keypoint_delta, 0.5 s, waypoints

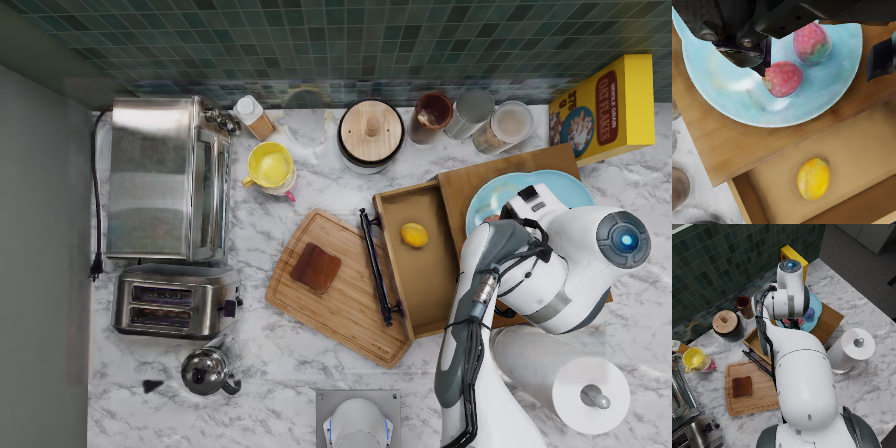R 329 829 1, 0 100 1, -25 1 -97, 83. Camera 1070, -2 100 4, 100 2 0

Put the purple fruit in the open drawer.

R661499489482501508516501493
